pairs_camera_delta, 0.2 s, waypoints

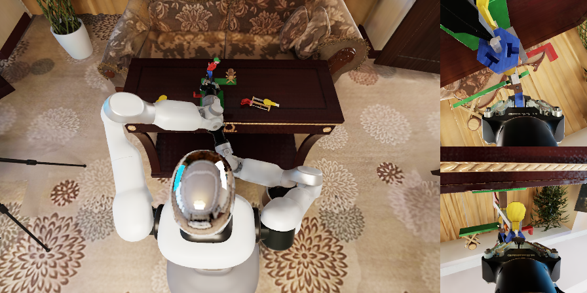R -54 -184 1193, -33 -93 12, -93 31 -18, 0. L -51 -341 1189, -6 -77 64, -91 -22 -35, 17. Camera 1054, 1 -49 -87

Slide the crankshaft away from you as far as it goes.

R: position x=+2 y=-1 z=+1 rotation rx=-0.1 ry=+0.3 rz=+0.1 | L: position x=+0 y=+0 z=+0 rotation rx=-0.1 ry=-0.2 rz=+0.0 grip=+11
